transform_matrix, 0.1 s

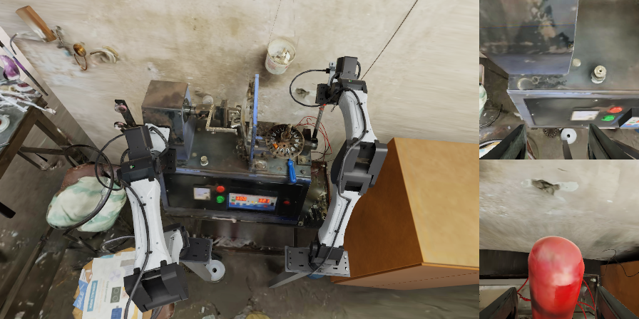R 559 -245 518, 61 0 -79, 0 -100 0, 54. L 239 282 539, 62 1 -79, 2 -100 0, 43. Camera -150 33 1266, 48 2 -88, 8 -100 2
right matrix: 0.789 0.001 0.614 0.559 -0.001 -1.000 0.002 -0.245 0.614 -0.002 -0.789 0.518; gripper: 0.054
left matrix: 0.785 0.022 0.619 0.239 0.018 -1.000 0.012 0.282 0.619 0.002 -0.786 0.539; gripper: 0.043

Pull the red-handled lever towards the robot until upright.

right matrix: 0.783 0.003 0.622 0.565 0.001 -1.000 0.004 -0.245 0.622 -0.002 -0.783 0.516; gripper: 0.055
left matrix: 0.777 0.002 0.630 0.238 0.002 -1.000 0.000 0.280 0.630 0.002 -0.777 0.546
